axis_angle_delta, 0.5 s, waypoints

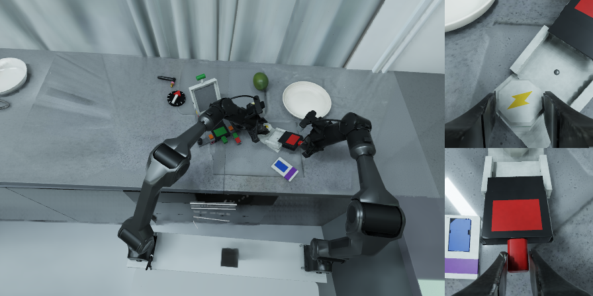R 335 -236 89, 22 32 -92, 82 -58 0, 17. L 421 -106 46, 13 -75 -65, -99 -17 0, 36. Camera -115 28 873, 47 2 -88, 6 -100 1

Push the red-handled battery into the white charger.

right position: 0.4 0.4 -0.6; rotation: -0.86 0.49 -0.13 1.2; gripper: 0.0
left position: 0.0 0.0 0.0; rotation: 0.58 -0.18 -0.79 0.2; gripper: 0.0
